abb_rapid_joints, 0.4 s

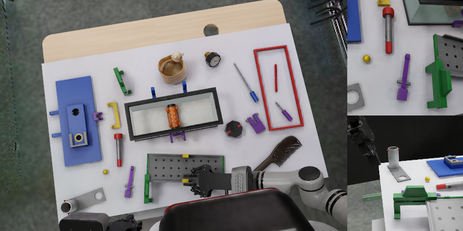R joints -8 111 -136 -56 120 43 -138, 133 -6 48, 17 84 -52, 98 -20 1, 18. L joints 32 -79 156 121 7 -33 -54, 63 164 100, 29 -32 -90, -17 -94 28, 0. Camera 155 35 984, 18 -3 -98, -17 -98 0
T_ROB_R: MoveAbsJ [-7.6,111.1,-136.2,-56.5,120.4,42.7,-137.7], vmax, fine, tool0;
T_ROB_R: g_MoveTo 18.4;
T_ROB_L: MoveAbsJ [31.8,-79.4,156.4,121.2,7.3,-33.0,-53.7], vmax, fine, tool0;
T_ROB_L: g_MoveTo 0.0;

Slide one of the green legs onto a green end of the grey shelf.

T_ROB_R: MoveAbsJ [-9.1,93.4,-143.0,-85.4,114.0,33.3,-116.2], vmax, fine, tool0;
T_ROB_R: g_MoveTo 17.6;
